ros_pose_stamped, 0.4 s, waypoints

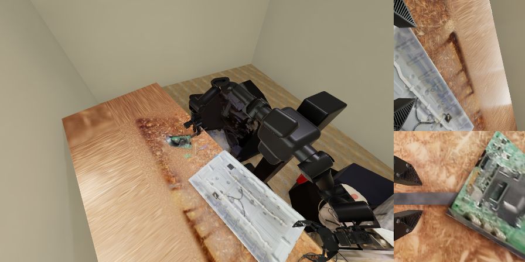R 324 -511 17, 1 0 -100, 20 -98 0, 41. L 261 443 254, 74 -32 -60, -39 -92 2, 103. Camera 699 270 1139, -27 -56 -78, -90 43 0
right_pose: {position: {x: 0.3236, y: -0.5112, z: 0.0168}, orientation: {x: -0.995, y: -0.102, z: -0.004, w: 0.001}}
right_gripper: {position: 0.0406}
left_pose: {position: {x: 0.2612, y: 0.4435, z: 0.2539}, orientation: {x: 0.877, y: -0.171, z: 0.438, w: 0.098}}
left_gripper: {position: 0.1030}

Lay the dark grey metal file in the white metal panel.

right_pose: {position: {x: 0.3225, y: -0.5123, z: 0.0091}, orientation: {x: -0.995, y: -0.101, z: -0.002, w: 0.000}}
right_gripper: {position: 0.0402}
